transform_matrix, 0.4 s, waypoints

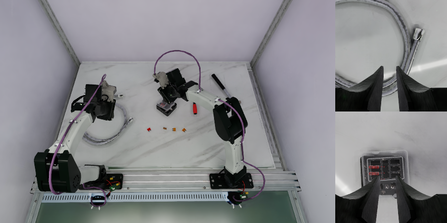R 422 0 79, 44 49 -75, 76 -64 3, 26. L 294 276 118, 54 -14 -83, -25 -97 0, 22. Camera -169 5 945, 50 -1 -86, -1 -100 1
right matrix: 0.469 0.764 0.444 0.422 0.587 -0.645 0.489 0.000 0.660 0.031 -0.751 0.079; gripper: 0.026
left matrix: 0.801 -0.255 0.542 0.294 -0.210 -0.967 -0.145 0.276 0.561 0.002 -0.828 0.118; gripper: 0.022

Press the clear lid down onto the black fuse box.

right matrix: 0.486 0.764 0.424 0.420 0.587 -0.645 0.489 0.002 0.647 0.011 -0.762 0.066
left matrix: 0.802 -0.255 0.540 0.294 -0.210 -0.967 -0.145 0.276 0.560 0.003 -0.829 0.118
